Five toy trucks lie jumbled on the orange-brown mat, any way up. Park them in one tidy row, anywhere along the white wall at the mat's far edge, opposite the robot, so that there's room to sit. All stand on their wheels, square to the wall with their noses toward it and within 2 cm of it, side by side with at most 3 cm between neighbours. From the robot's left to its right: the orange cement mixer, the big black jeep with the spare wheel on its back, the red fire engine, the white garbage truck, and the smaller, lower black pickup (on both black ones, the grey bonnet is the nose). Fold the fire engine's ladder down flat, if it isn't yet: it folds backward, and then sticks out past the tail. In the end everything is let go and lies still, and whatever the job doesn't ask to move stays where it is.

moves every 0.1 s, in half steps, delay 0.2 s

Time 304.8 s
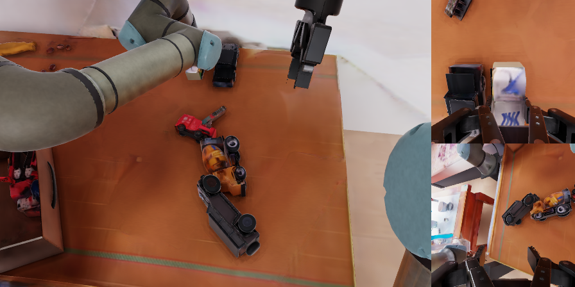C559 R527629358477577440496561579066 L473702445514597518402512516045

L501510506
L501510504
L501508504
L501506504
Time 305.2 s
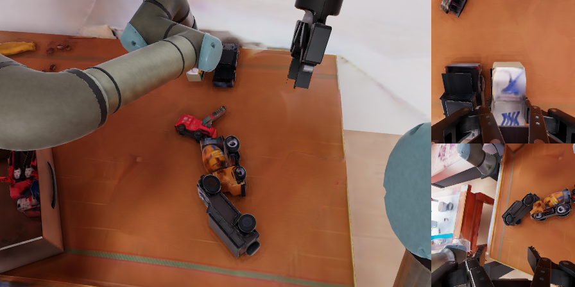C559 R527629358477577440496561579066 L473704445514597518402512516045

L499506504
L501506504
L500506502
L500506502
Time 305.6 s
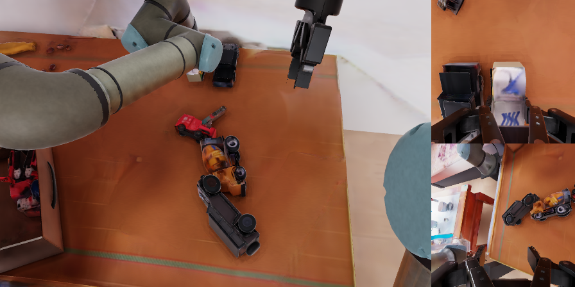C559 R527629358477577440496561579066 L473705446514597518402512516045

L500504502
L500506502
L500504502
L500504502
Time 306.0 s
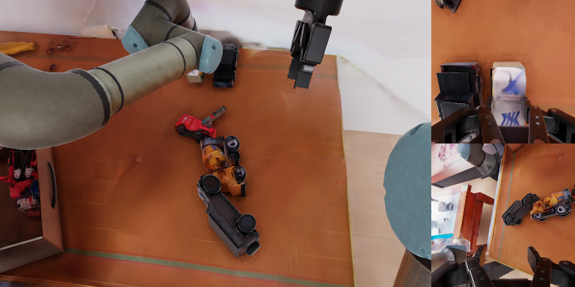C559 R527629358477577440496561579066 L473706446514597518402512516045

L500504502
L501506504
L501506504
L501504504
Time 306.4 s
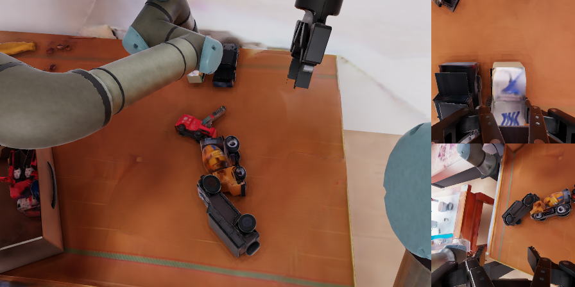C559 R527629358477577440496561579066 L473707447514597518402512516045

L500504502
hold
hold
hold
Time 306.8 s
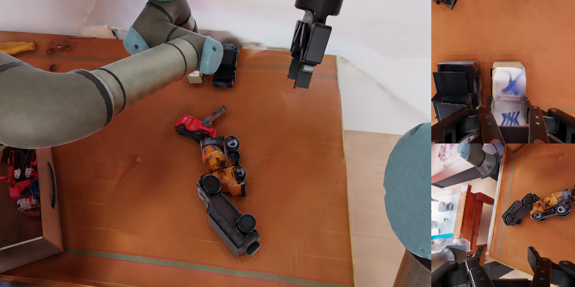C559 R527629358477577440496561579066 L473708447514597518402512516045

hold
L500500500500502500514
L500500500500502500509
L500500500500500500509
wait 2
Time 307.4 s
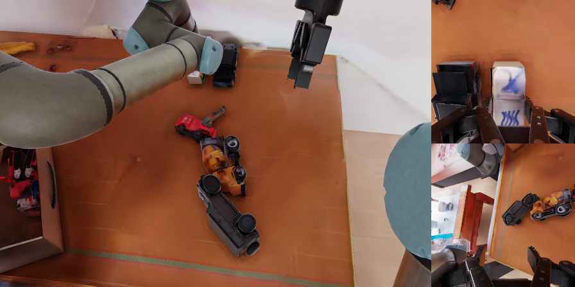C559 R527629358477577440496561579066 L473708447515597518402512517053

hold
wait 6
L496464493
L491430488
L489400486
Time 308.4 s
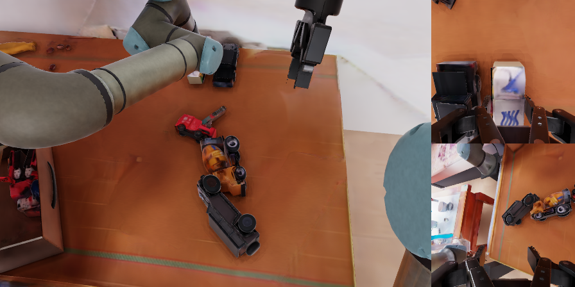C559 R527629358477577440496561579066 L473708447514597518402512516053

L492398492
L493394495
L495396497
L496432499
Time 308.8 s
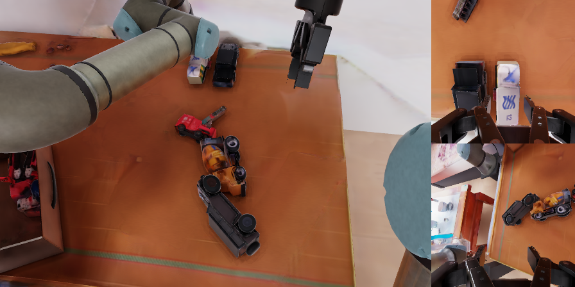C559 R527629358477577440496561579066 L472692445514597518402511516053

L498468500
L498496500
hold
hold
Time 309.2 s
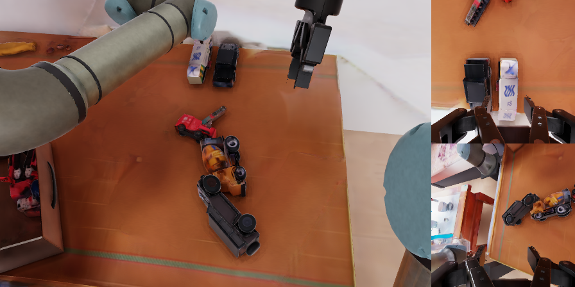C559 R527629358477577440496561579066 L471681445514597518402512516053

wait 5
L445500519500492500500
L339502551500476500500
L296502560500470500500
L365502537500480500500
L461502511
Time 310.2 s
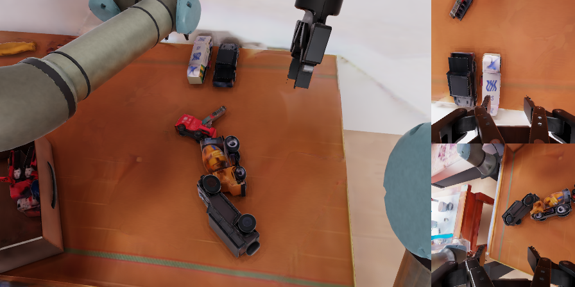C559 R527629358477577440496561579066 L455681450513597519401512508053

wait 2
L502504500
L502504500
L502504500
hold
R498504500
R494512499499502496500
R485524495500504490500
R475536491502506483500
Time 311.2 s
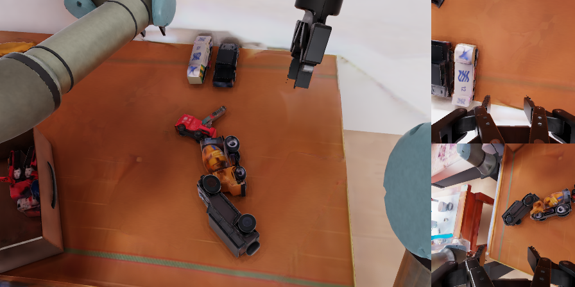C559 R527630358477577440497561580066 L444681453512597520401512502053

R467548489503508477500
R462554486504510474500
R457562483506514470500
R452568480509516469500
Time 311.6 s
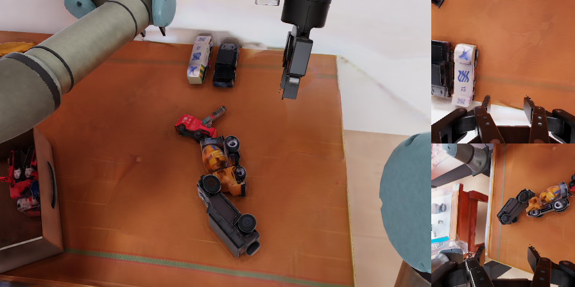C559 R523637357483580442507559580066 L444681453512597520401512502053

R447572475511518467500
R444576470513520466500
R443580466515522466500
R444580461519524467500
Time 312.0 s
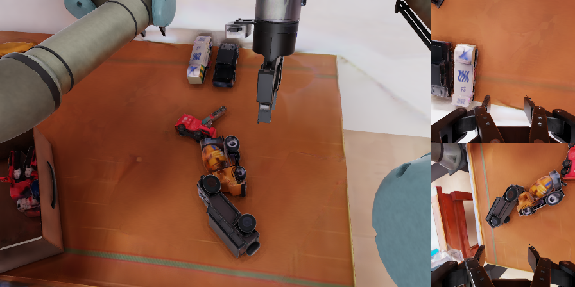C559 R514650354494585448527552581066 L444681453512597520401512502053

R445578457520524469500
R447578455522526470500
R448574452523526474500
R450570452523526476500
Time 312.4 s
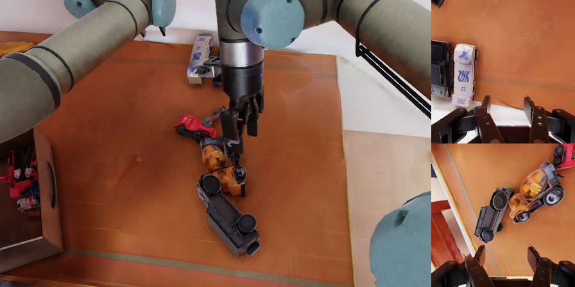C559 R504665347505591458548534580066 L444681453512597520401512502053

R456564450522526481500
R460558452523524483500
R467554452522524487500
R470544456520520489500
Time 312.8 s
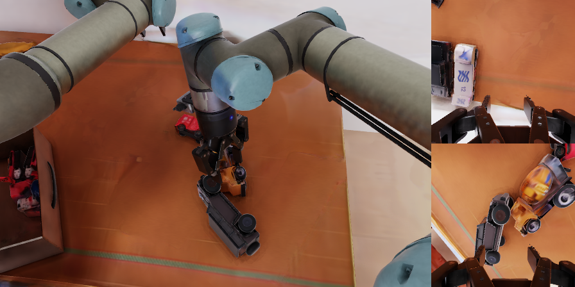C559 R495678338513595470565515574066 L444681453512597520401512502053

R475538463517518492500
R480528468515514493500
R486522476511512495500
R492512483505508497500
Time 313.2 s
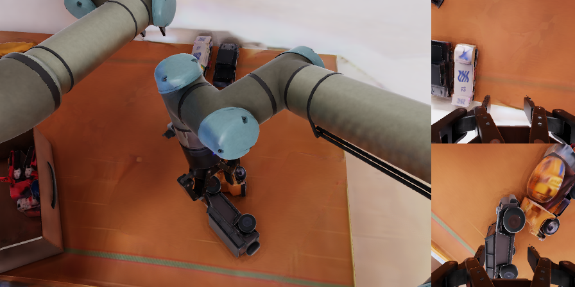C559 R490686331516597480575502566066 L444681453512597520401512502053

R496504493
hold
hold
hold
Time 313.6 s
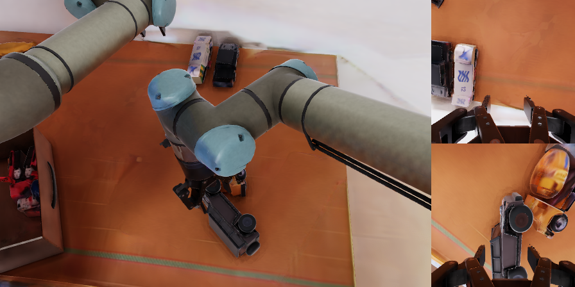C559 R489688328517597482578498563066 L444681453512597520401512502053

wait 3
R502508500500500502517 L500500500500500500534
R503516497502500502517 L500500500500500500534
R505522497500500502517 L500500500500500500533
R505520497500500500506 L500500500500500500520
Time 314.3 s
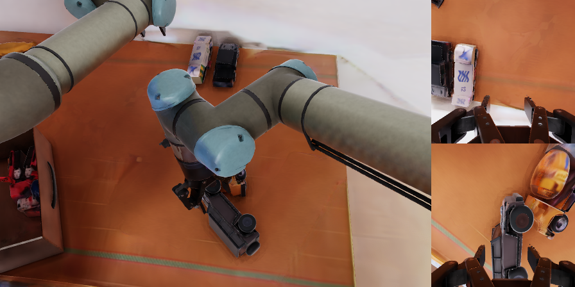C559 R489689328517597483578498563071 L444681453512597520401512502061

R505520497 L500500500500500500507
R505524497
R505522497
R505522497
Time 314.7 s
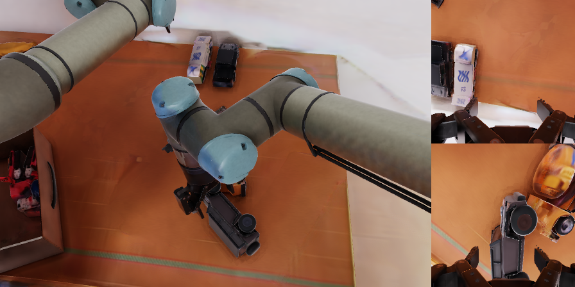C559 R489693328516597483578498563083 L444681453512597520401512502088

R505518497
R505516497
R506514499
R506516499502500502500
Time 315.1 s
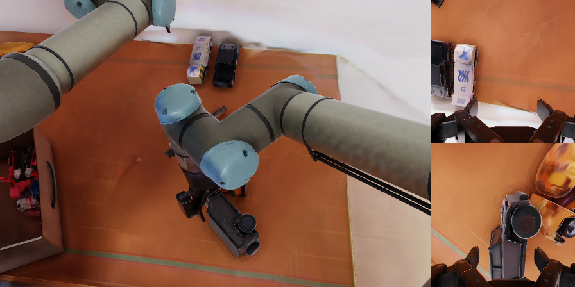C559 R490696327516597483578498563083 L444681453512597520401512502088

R504514499
R503512497
R504506499
R504508499
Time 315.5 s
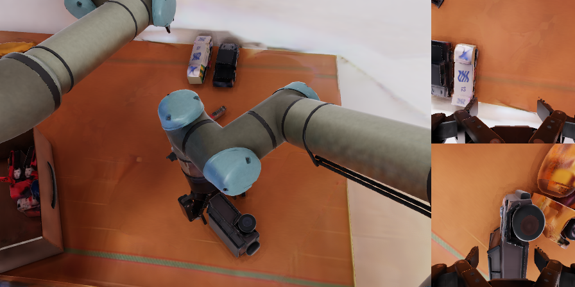C559 R490699327516597484578498563083 L444681453512597520401512502088

R504508499
R504508499
R504508499
R504508499
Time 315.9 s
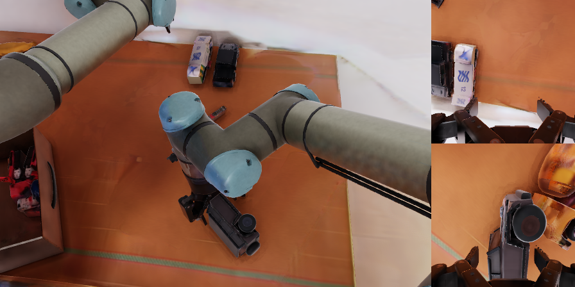C559 R490700326515597484578498563083 L444681453512597520401512502088

R504508499
R504508499
R504508499
R504508499
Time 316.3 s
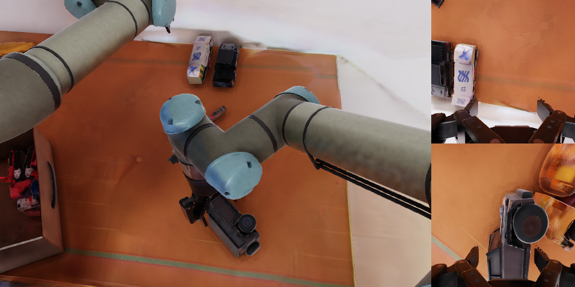C559 R490701326515597484578498563083 L444681453512597520401512502088

R504508499
R504506499
R504506499
R504508499
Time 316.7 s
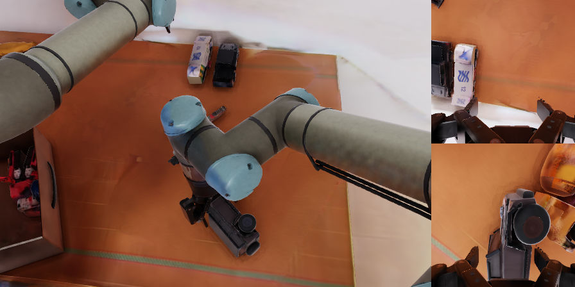C559 R490702326515597484578498563083 L444681453512597520401512502088

R504508499
R504506499
hold
hold
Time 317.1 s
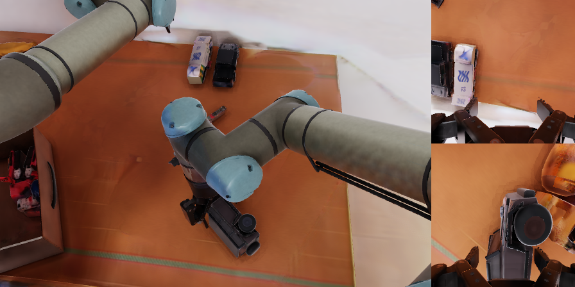C559 R491703326515597484578498563083 L444681453512597520401512502088

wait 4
R500500500500500500460
R500500500500500500460
R500500500500500500460
R500500500500500500460
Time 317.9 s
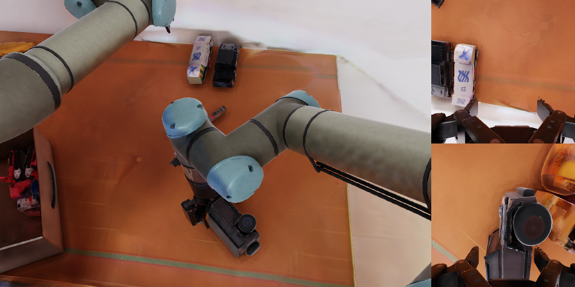C559 R491703326515597484578498563075 L444681453512597520401512502088

R500494500500500500460
R498494502500500500460
R500494500500500500460
R498494502
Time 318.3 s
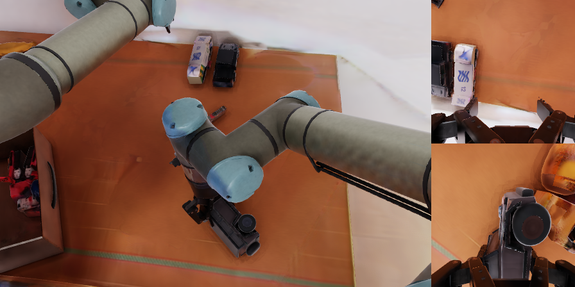C559 R491703326516597484578498563060 L444681453512597520401512502088

R498496502
R498496502
R498496500
R498452502
R499408506500502502490
R504386528499512513490
R511402549499522521490
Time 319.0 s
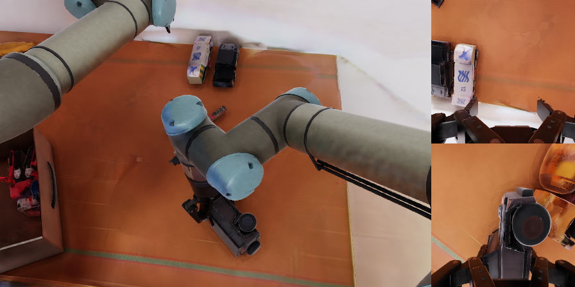C559 R491698326516597483578498563060 L444681453512597520401512502088

R515416564498528527490
R513422569498530529490
R513424569498530529490
R516424570498530529490
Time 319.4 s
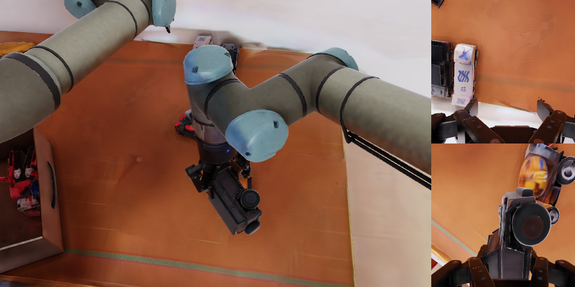C559 R493680334501598481585509552060 L444681453512597520401512502088

R515422568498530529490
R516424570498530529490
R514424571498530529490
R514424571498530529490
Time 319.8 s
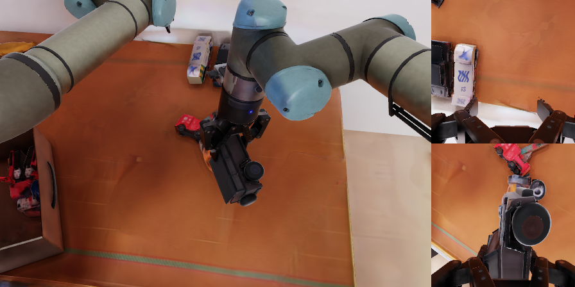C559 R496667347479596482590526535060 L444681453512597520401512502088

R516422570499532531490
R515422568498530529490
R516422570498530529490
R516422570498530529490
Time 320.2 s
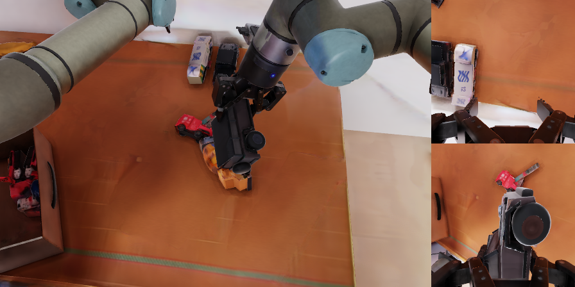C559 R499653360458590487589543517060 L444681453512597520401512502088

R516422570496532530490
R516422572498530529490
R514422573498530529490
R516424572499530531490
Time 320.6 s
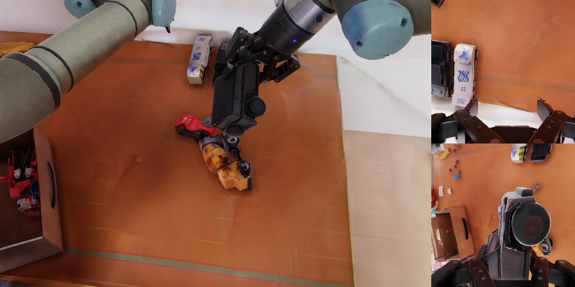C559 R502639373441581496581559500060 L444681453512597520401512502088

R510450545498520519490
R504480520500508508490
hold
hold
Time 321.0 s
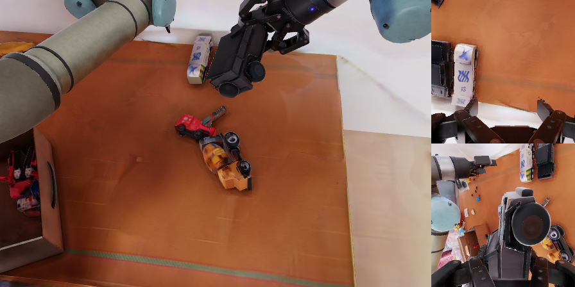C559 R504627383429571505570571487060 L444681453512597520401512502088

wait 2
L509488494502500498500
L535458474506502490500
L574412444512504479500
L606368408518506469500
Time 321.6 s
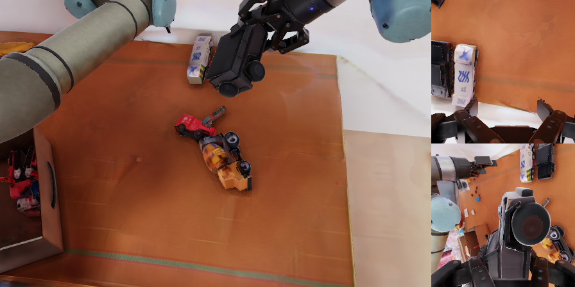C559 R504627383429570506570571488060 L445680452513597520401512502088

L623340374520508461500
L626326338521512456500
L619322311520514452500
L603330292518518451500
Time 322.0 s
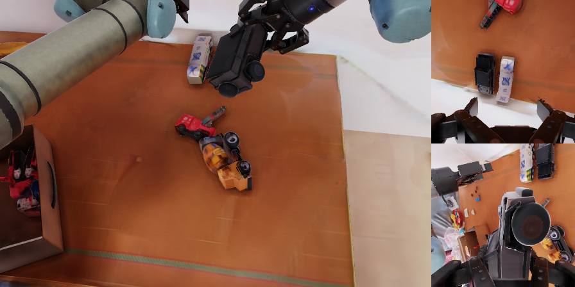C559 R504627383429570505570571488060 L464657434532590529405531509088

L581346285514520452500
L555372291510520455500
L536400314508518461500
L520428352506516470500
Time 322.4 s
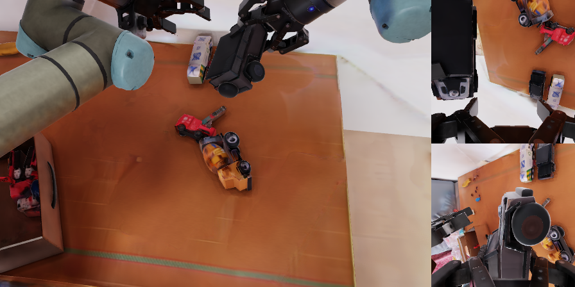C559 R504627383429570505570571488060 L482628397561573532421556523088

L510456408504510483500
L503480458503504493500
L500494490
hold
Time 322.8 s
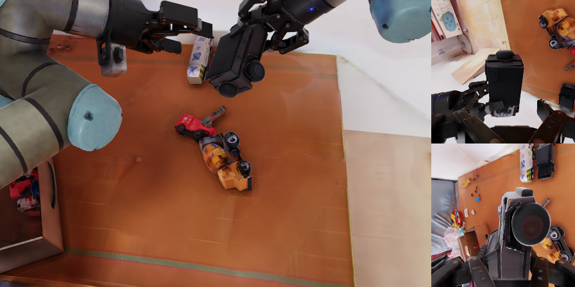C559 R504627383429570505570571488060 L485616373575560529433568531088

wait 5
L507506503
L513510503
L518514506
L511510504
L512510506
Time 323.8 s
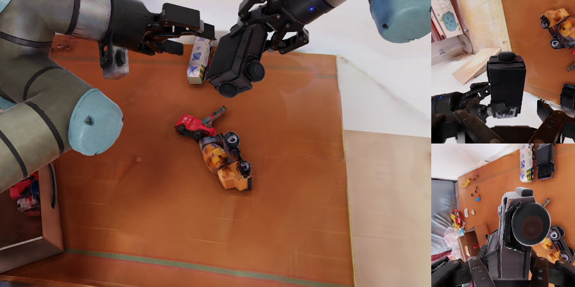C559 R504628383429570505570571488060 L487616372575560529434568532088

L513512505
L516514509
L512510506
L512510506
